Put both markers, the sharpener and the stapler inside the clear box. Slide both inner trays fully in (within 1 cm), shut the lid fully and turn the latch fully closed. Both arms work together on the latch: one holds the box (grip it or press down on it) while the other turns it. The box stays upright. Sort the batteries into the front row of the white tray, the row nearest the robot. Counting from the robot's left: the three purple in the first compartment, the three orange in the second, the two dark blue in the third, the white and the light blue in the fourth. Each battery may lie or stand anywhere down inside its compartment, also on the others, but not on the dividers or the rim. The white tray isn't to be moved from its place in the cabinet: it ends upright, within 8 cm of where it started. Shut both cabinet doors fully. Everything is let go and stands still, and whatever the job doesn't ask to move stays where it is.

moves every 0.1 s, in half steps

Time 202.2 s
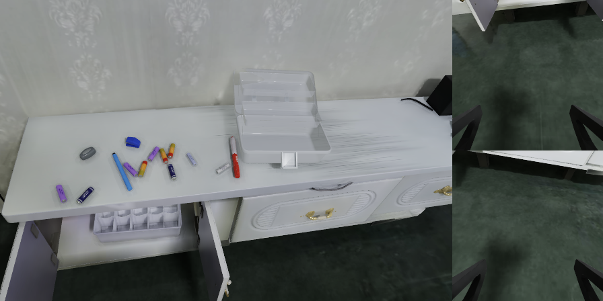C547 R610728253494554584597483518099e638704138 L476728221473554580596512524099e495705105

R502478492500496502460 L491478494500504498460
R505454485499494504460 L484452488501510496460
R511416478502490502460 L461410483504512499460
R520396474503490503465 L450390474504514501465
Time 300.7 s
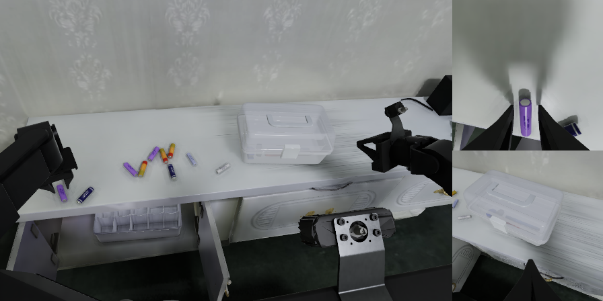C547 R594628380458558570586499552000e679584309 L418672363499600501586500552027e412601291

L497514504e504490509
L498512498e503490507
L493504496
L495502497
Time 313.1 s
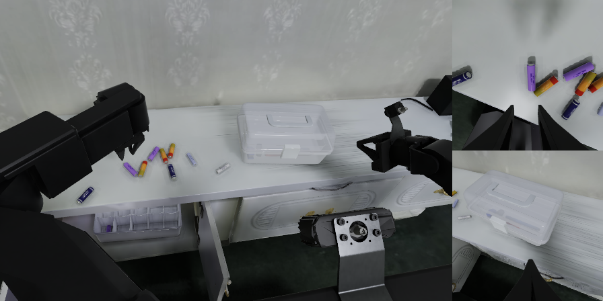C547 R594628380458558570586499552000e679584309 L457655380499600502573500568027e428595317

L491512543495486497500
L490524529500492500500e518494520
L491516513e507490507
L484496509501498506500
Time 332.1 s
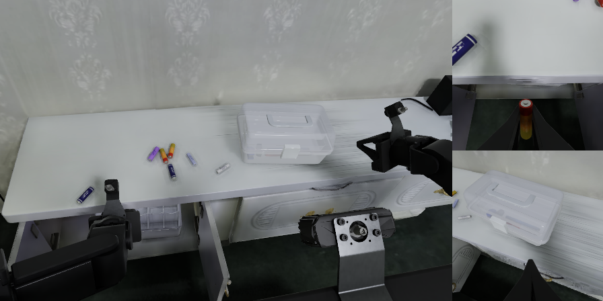C547 R594628380458558570586499552000e679584309 L457678347487569571598499519012e410616276

L469624481537498508490
L455638493536492512490e529602449
L465638511531494510490e541610470
L474642517525494507490
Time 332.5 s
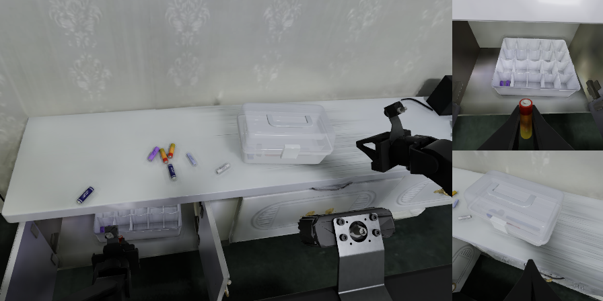C547 R594628380458558570585499552000e679584309 L455703346486547587598497518012e416635268

L464616548522494511490
L454598572516494510490
L451560598511496508490
L443532619504498509490
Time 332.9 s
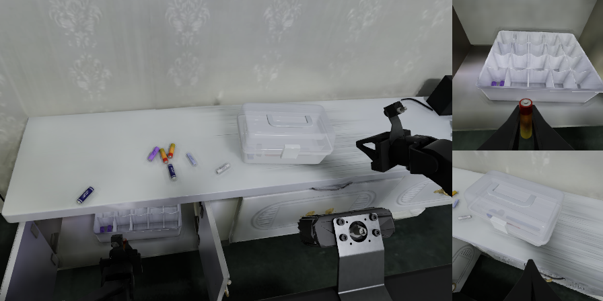C547 R594628380458558570585499552000e679584309 L452723358486540590599498517012e425648274

L443492635507500507490
L447486626503498507490e524502562
L460494594497498504490e523502548
L463496578496496499490
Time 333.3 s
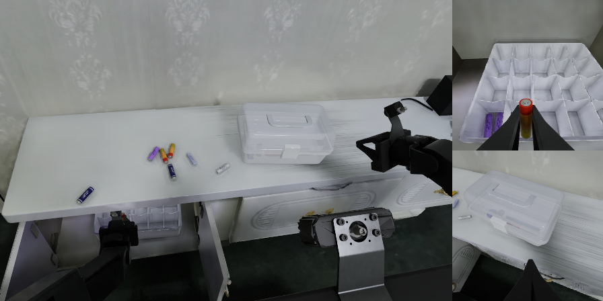C547 R594628380458558570585499552000e679584309 L447724378488542590599499514012e430649286

L468496555488496500490
L472500535482496500490
L486512518474498497490
L491520514468498495490
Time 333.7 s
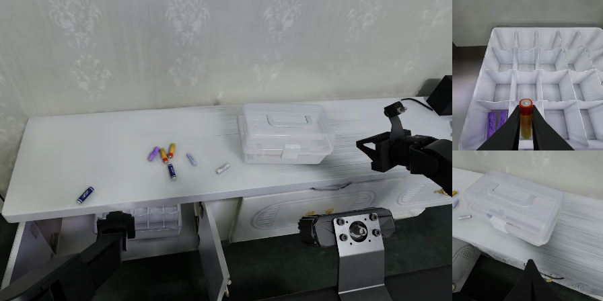C547 R594628380458558570585499552000e679584309 L443730381488559580599500515012e431647292

L492512521468500495490
L491508523470498496490
L488512520478498498490
L492520517486498497490
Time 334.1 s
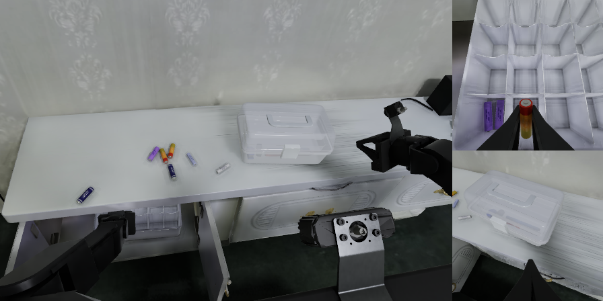C547 R594628380458558570585499552000e679584309 L444736381490575566599500514012e433645298

L494522509492496498490e520512514
L494514509
L496508509
L498514498
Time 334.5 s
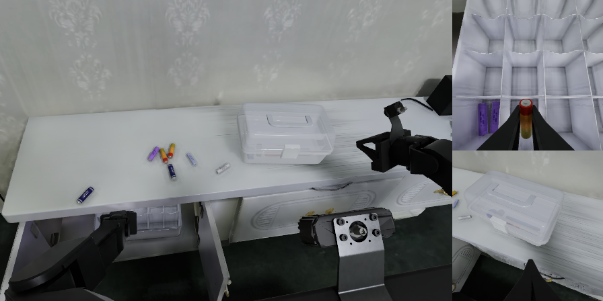C547 R594628380458558570585499552000e679584309 L444739383490576564599500515012e436647300

L496510497
L496502499
L495496503
L497494504
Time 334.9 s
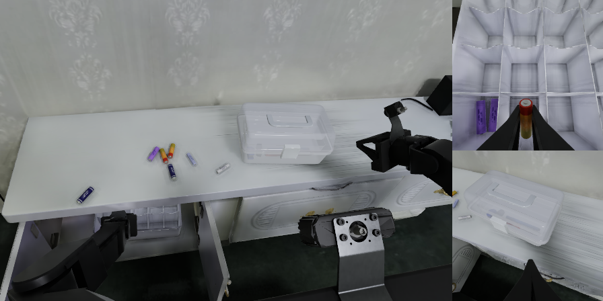C547 R594628380458558570585499552000e679584309 L444740382490577564599500515012e437648300

L497494504
L497494504
L497496504
hold
hold
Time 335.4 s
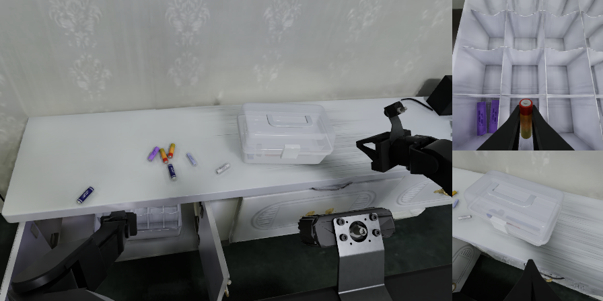C547 R594628380458558570585499552000e679584309 L444740383490576564599500516012e437648300

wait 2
L498500500498500502514
L500500500498500502507
L502498500500502500506
hold
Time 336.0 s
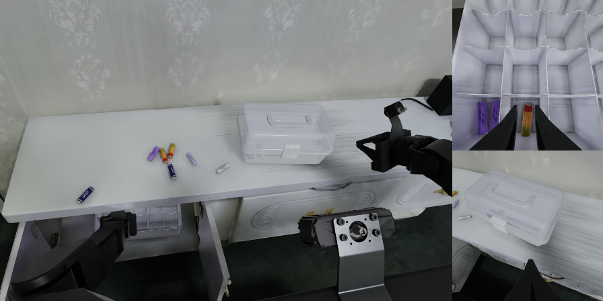C547 R594628380458558570585499552000e679584309 L444740382490576564599500516020e437648300

hold
hold
L499472504506500501500
L499448506512500502500
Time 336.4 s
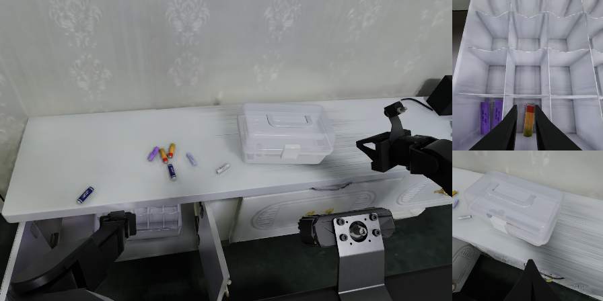C547 R594628380458558570585499552000e679584309 L443738383488575565599501517020e436647299

L510438490516502501500
L512444472516502499500
L527474438511502496500
L533494419509502498500
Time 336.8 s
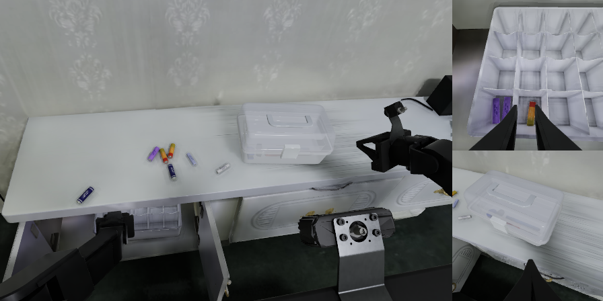C547 R594628380458558570585499552000e679584309 L443730376485568572598502518020e429646290

L539500398511502498500
L538496383513500499500
L537480379509500498500e474506397
L538464387507502495500e474496401
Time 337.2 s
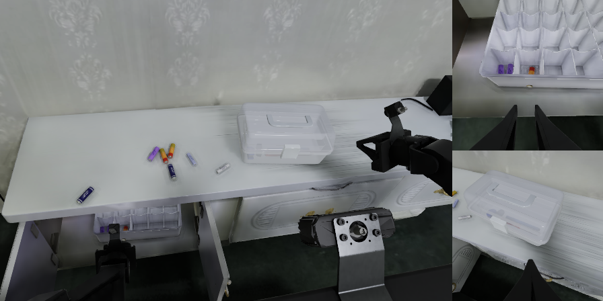C547 R594628380458558570585499552000e679584309 L448730354483562576598503520020e424647274

L533426419504500493500
L526396444497504493500
L524360481497508493500
L522350492493508493500
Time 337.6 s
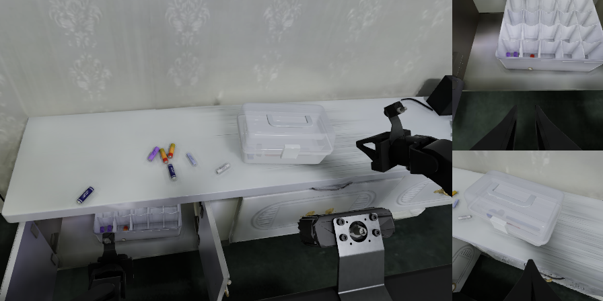C547 R594628380458558570585499552000e679584309 L450714341483568571598503520020e417638264

L534336515489510492500
L543332521485512493500
L563334533481514492515e481438541
L571344533473514490515e491450562
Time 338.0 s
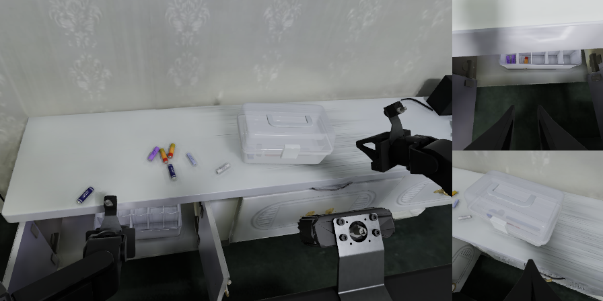C547 R594628380458558570585499552000e679584309 L455687343488582556599504516029e411623271

L576356555469514490509
L580360578471516492500
L572390607475514495500
L554418622474512499500
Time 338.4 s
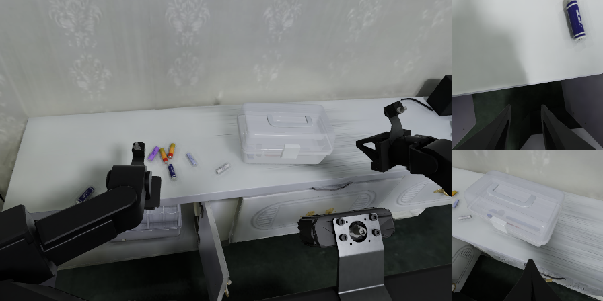C547 R594628380458558570585499552000e679584309 L470663357498594534600500505034e416614293

L533450636471506500500
L524458648477504501500
L517468644475502503492e576436616
L518468641475502503492e587426610
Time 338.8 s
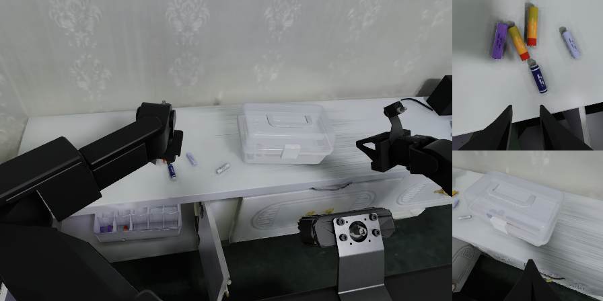C547 R594628380458558570585499552000e679584309 L479657382501599514600500495028e429605317

L506464630482500507495
L506470608483496503500
L500492580484496501500
L500500567488496500500e568460549
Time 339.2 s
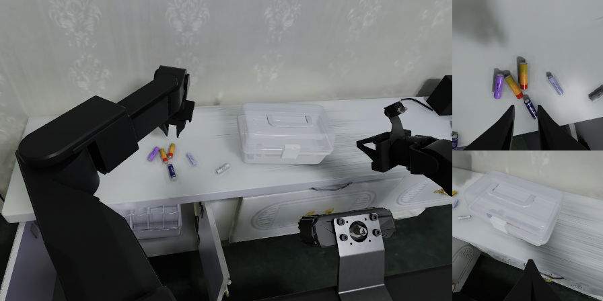C547 R594628380458558570586499552000e679584309 L483654400501600501600499492025e445597332

L494518540494496501500e545468530
L483524525500496508500
L491518506
L493506503
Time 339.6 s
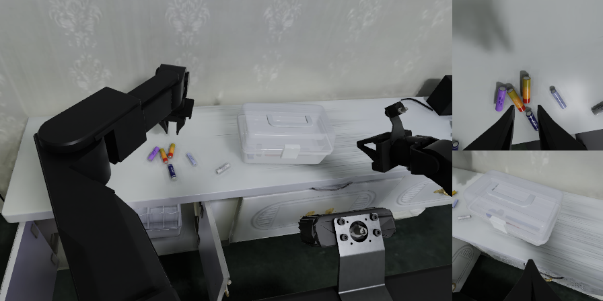C547 R595628380458558570586499552000e679584309 L482657405499600501600501494025e450594335

L502504498
L504504499
L504504499
L504504499
L502504498
L500504498
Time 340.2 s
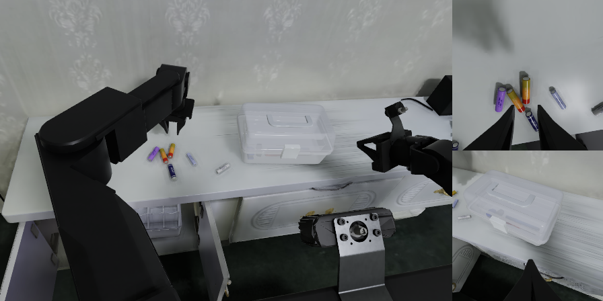C547 R595628380458558570586499552000e679584309 L482657405499600500600501494025e450594335

hold
hold
hold
hold
L500524500
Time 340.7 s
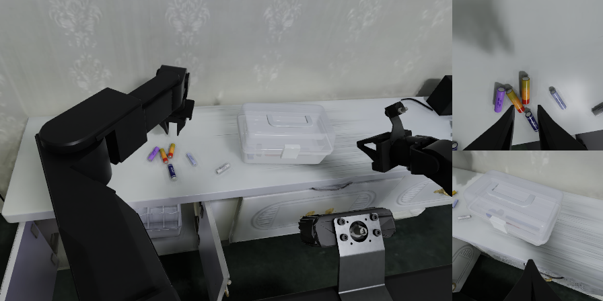C547 R595628380458558570586499552000e679584309 L482658405499600501600501494025e451595335

L502552502
L502562498
L502552498e515508507
L498522502e511488506
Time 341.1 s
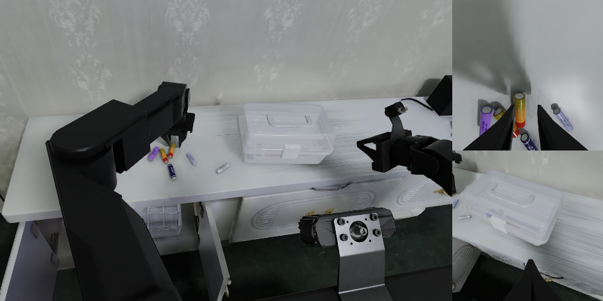C547 R594628380458558570586499552000e679584309 L483670404501600499600499494025e453600336

L489504504
L496498507
L500502508
L501508506
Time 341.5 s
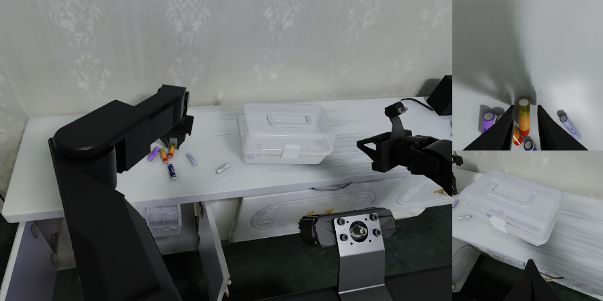C547 R594628380458558570586499552000e679584309 L482672405499600500600501494025e454599337

L499512504e509488506
L498512500e507488506
L500500500500500500500 B500500500
L500500500
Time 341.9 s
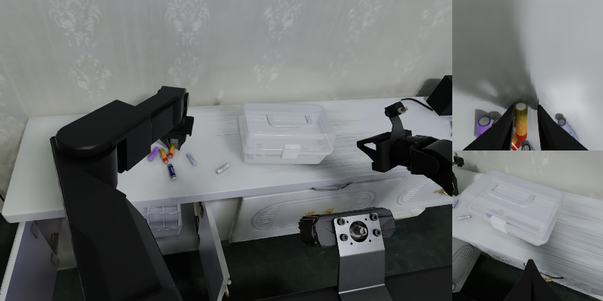C547 R594628380458558570586499552000e679584309 L483673405501600500600499494026e454599337

hold
L498494502
L498494502
L498494502500500500475
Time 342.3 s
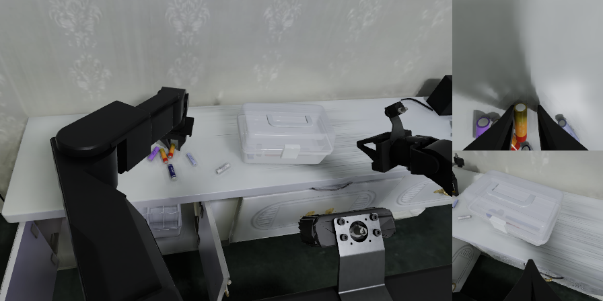C547 R594628380458558570586499552000e679584309 L483673405502600499600498494019e454600337

L498494502500500500475
L497496504502500500488
L497496504502498500489
L500496502500500500488
L500472498
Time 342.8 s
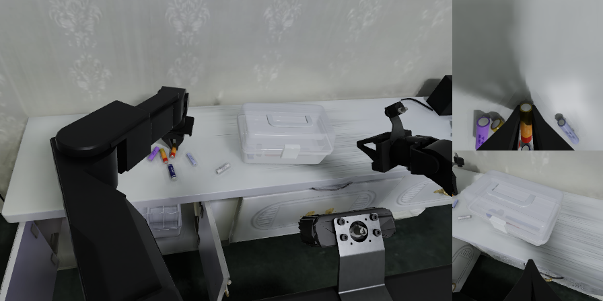C547 R594628380458558570586499552000e679584309 L483673405502600499600498494012e453599337

L496444497
L491434482510498500490
L484432468518498502490
L477462430518502500490e412464441
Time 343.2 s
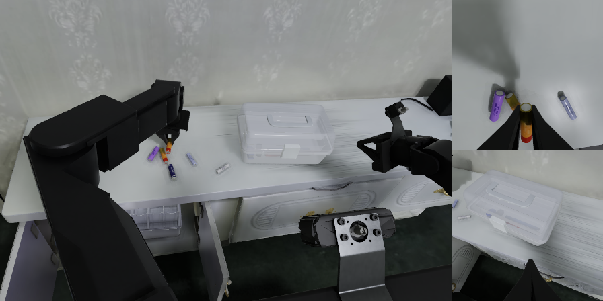C547 R595628379458558570586499552000e679584309 L479664401501600506600499500012e445595331

L477486414522502500490e408480430
L469492383524504503490
L466496367528502502490
L467504350529502500490
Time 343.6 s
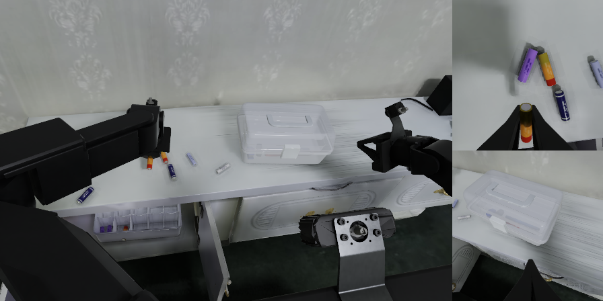C547 R595628380458558570586499552000e679584309 L468662383496596528600502506012e426594314

L471512343529502498490
L476510348529502498490e422540362
L476508358529502498490e437536361
L480536380531500496490
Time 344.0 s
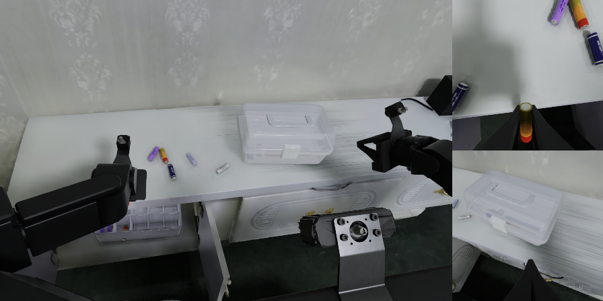C547 R595628380458558570586499552000e679584309 L459664358494585552600502509012e411601288

L474556397535498501490
L477590422535496501490
L479608443536494501490
L479632465536492503490
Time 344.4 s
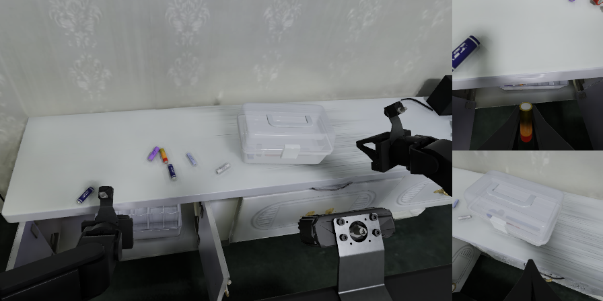C547 R594628380458558570585499552000e679584309 L453680346490563577599500513012e409613272

L471650482535488507490
L479656502529490506490e543628490
L483654511524492505490e553628493
L472634535521490506490
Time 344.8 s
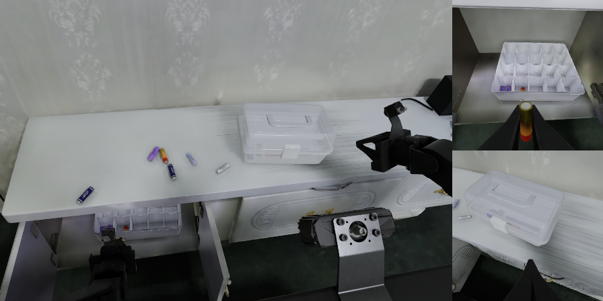C547 R594628380458558570585499552000e679584309 L452707348486543589599498516012e416635270

L466620554516490510490
L461578590511494508490
L457550610503498507490
L451510627503500507490
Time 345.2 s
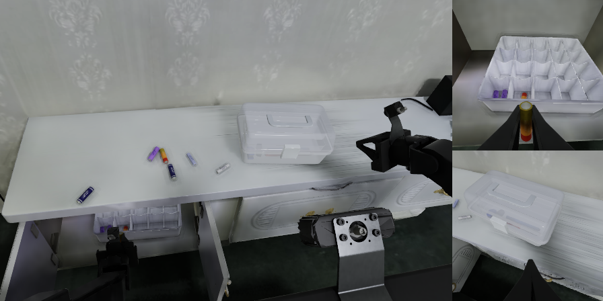C547 R594628380458558570585499552000e679584309 L448723364485538591599498517012e426647279

L451494629501500506490e529504567
L469496602497502504490e527504555
L473502582496498499490
L478506555488498500490
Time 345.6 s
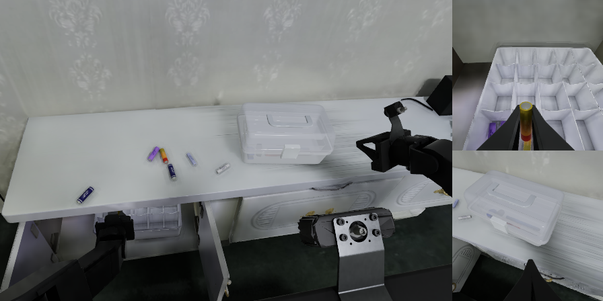C547 R594628380458558570585499552000e679584309 L443724382487542590599500515012e430647290

L481510535482498500490
L495522515472500496490
L500530510464500495490
L503526513466502495490
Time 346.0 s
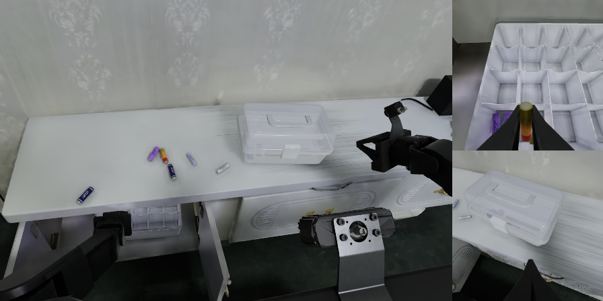C547 R594628380458558570585499552000e679584309 L441731383487562577599500516012e431645295

L503522517466502495490
L500526512472500496490
L500526512482498498490
L503528507490498500490
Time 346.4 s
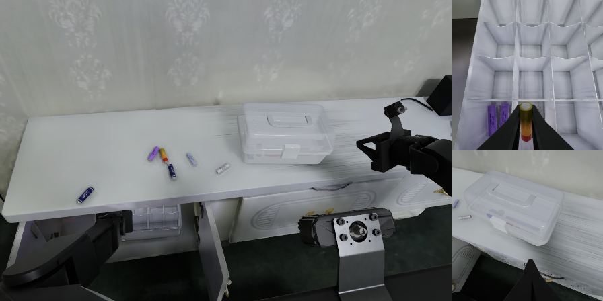C547 R594628380458558570585499552000e679584309 L441737383489576565599500516012e435644301

L505524505496500499490
L505518503
L504516499
L506510499
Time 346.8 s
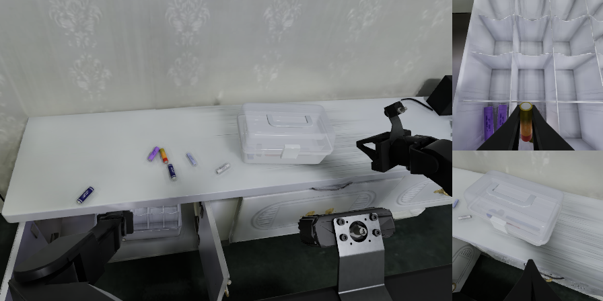C547 R594628380458558570585499552000e679584309 L441740384489576564599501516012e437646303

L508506500
L508504500e505508495
L508504500
L509506498
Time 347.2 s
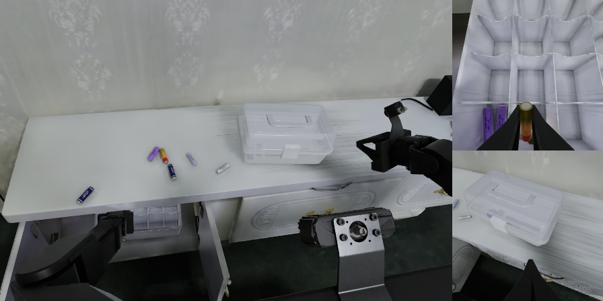C547 R594628380458558570585499552000e679584309 L441740384489576564599500516012e438646303

L507504497
hold
hold
hold
hold
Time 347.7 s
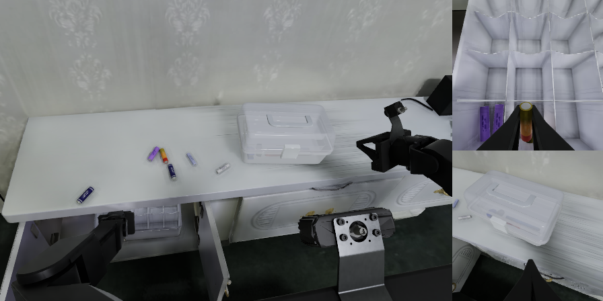C547 R594628380458558570585499552000e679584309 L442741384490576564599500516012e438647303

hold
hold
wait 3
L500498500500500500514
L500500500500500500507
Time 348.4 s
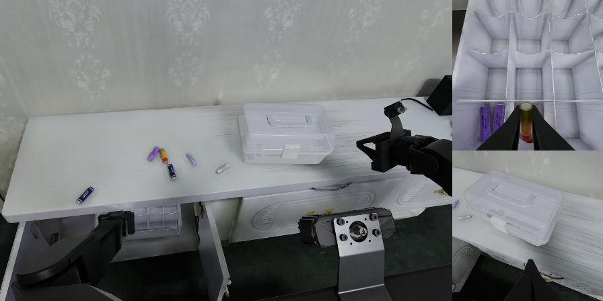C547 R594628380458558570585499552000e679584309 L442741384490576564599500516017e438647302

L500500500500500500506
hold
hold
hold
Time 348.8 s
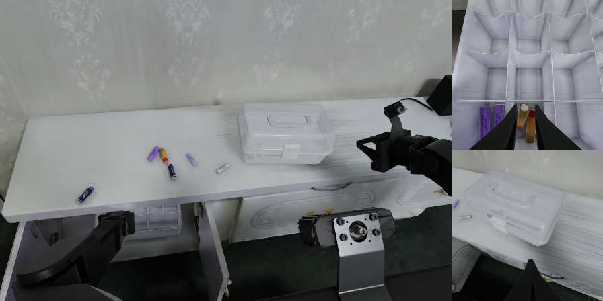C547 R594628380458558570585499552000e679584309 L442741384490576564599500516020e437647302

hold
L502474500506500501500
L502448502512500502500
L515438487514504501500
L514442470516502501500
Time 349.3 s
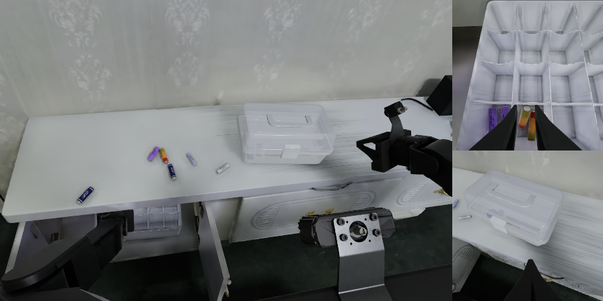C547 R594628380458558570585499552000e679584309 L441733383486571569598502518020e433645298

L525470440513502499500
L535490421509502496500
L537496397509502498500
L536492383513500499500
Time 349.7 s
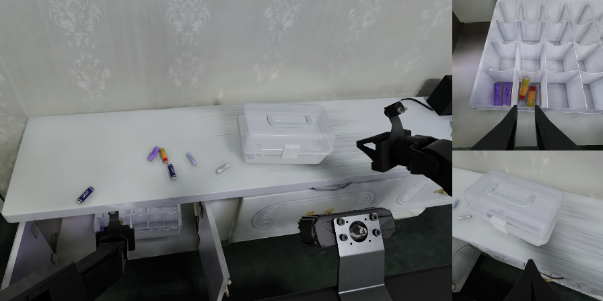C547 R594628380458558570586499552000e679584309 L445732367484564575598502519020e427646285

L537480379511500498500e470508398
L538468385507500497500e473500401
L534428415504498493500
L527396440499500494500
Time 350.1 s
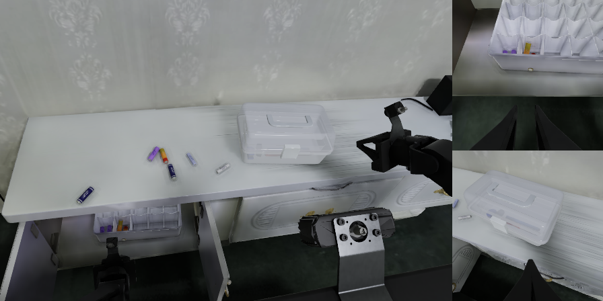C547 R594628380458558570585499552000e679584309 L449726345481564575597503522020e422645269

L521360478497500493500
L524350493493502493500
L536338514490506490500
L540330523486506491500e468424518
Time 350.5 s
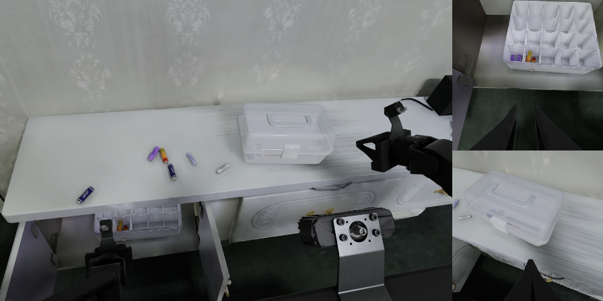C547 R594628380458558570585499552000e679584309 L450702341481573565597504524020e414631268

L555332530480508490508e479432543
L569340533476510487508
L574344558474512488505
L576360567469510490500
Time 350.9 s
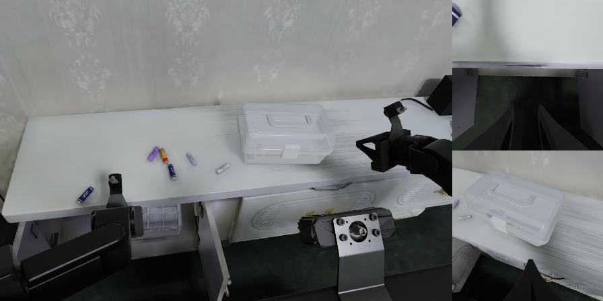C547 R594628380458558570585499552000e679584309 L460675346489589544598502521027e413618282

L582386595470504488500
L571406609468496489500
L550432625469486493500
L542444631470480496500
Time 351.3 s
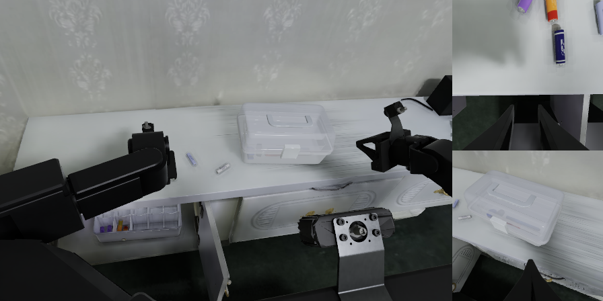C547 R594628380458558570585499552000e679584309 L477659365497598519597498523027e424606310

L529460614472480496500
L522464601478482497500
L511480576482484498500e559442559
L507492565488486500500e554448548
